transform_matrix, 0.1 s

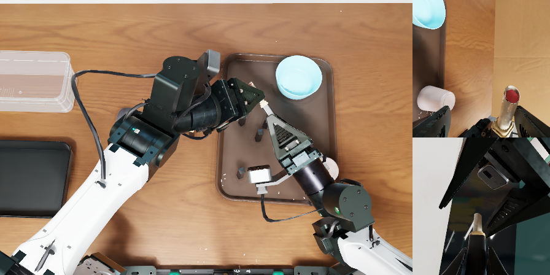R 281 -80 286, 76 57 30, -44 12 89, 14. L 317 -40 291, 37 -83 -41, 0 -45 90, 49. Camera 26 42 908, 34 0 -94, 0 -100 0
right matrix: -0.474 -0.440 0.763 0.281 0.810 0.122 0.573 -0.080 -0.345 0.890 0.299 0.286; gripper: 0.014
left matrix: 0.929 -0.002 0.371 0.317 0.331 -0.445 -0.832 -0.040 0.167 0.896 -0.413 0.291; gripper: 0.049

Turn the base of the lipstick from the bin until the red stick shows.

right matrix: -0.473 -0.441 0.763 0.281 0.810 0.123 0.573 -0.080 -0.346 0.889 0.299 0.286; gripper: 0.000
left matrix: 0.923 -0.028 0.383 0.320 0.334 -0.431 -0.838 -0.042 0.188 0.902 -0.389 0.304; gripper: 0.046
